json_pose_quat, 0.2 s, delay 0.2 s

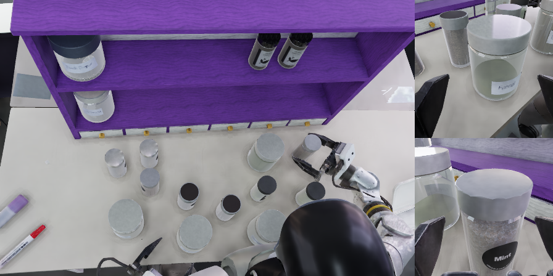R 313 -200 47, 67 72 -15, 73 -68 0, 81. L 80 155 72, 72 -67 -19, -68 -73 -2, 81. Camera 13 201 859, 38 -17 -91, -12 -98 13
{"right": {"position": [0.313, -0.200, 0.047], "rotation": [0.262, -0.694, -0.302, -0.599], "gripper": 0.081}, "left": {"position": [0.080, 0.155, 0.072], "rotation": [0.226, 0.717, -0.289, 0.593], "gripper": 0.081}}

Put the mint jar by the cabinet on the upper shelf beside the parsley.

{"right": {"position": [0.311, -0.202, 0.045], "rotation": [0.263, -0.694, -0.302, -0.598]}, "left": {"position": [0.078, 0.149, 0.075], "rotation": [0.236, 0.713, -0.281, 0.597]}}
